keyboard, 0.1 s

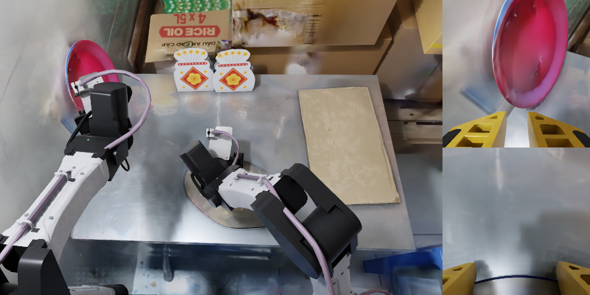R -31 810 393, 6 68 73, 100 0 -8, 62. L -311 633 424, -53 50 69, 83 16 53, 15. Camera 825, -3 89 46, 100 4 0

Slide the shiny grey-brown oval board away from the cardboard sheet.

R> x1
